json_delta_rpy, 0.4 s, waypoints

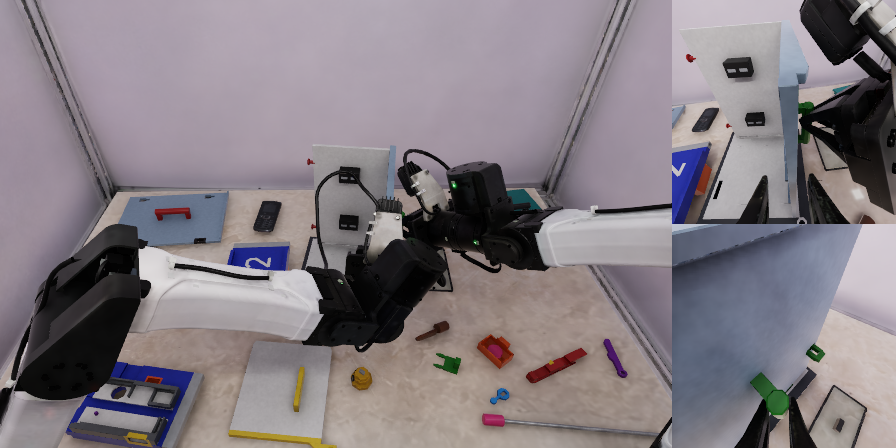R 403 -115 171, 71 51 -49, 59 -81 1, 14. L 320 -67 189, 95 -13 -28, -15 -99 -3, 30. Camera -174 19 664, 76 -2 -65, -2 -100 0

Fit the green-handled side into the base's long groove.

{"right": {"position": {"x": 0.0, "y": -0.1, "z": 0.0}, "rotation": {"roll": 0.1, "pitch": 0.0, "yaw": 0.0}, "grip": 0.00}, "left": {"position": {"x": 12.6, "y": -4.8, "z": 7.2}, "rotation": {"roll": -1.9, "pitch": -1.1, "yaw": -0.5}}}
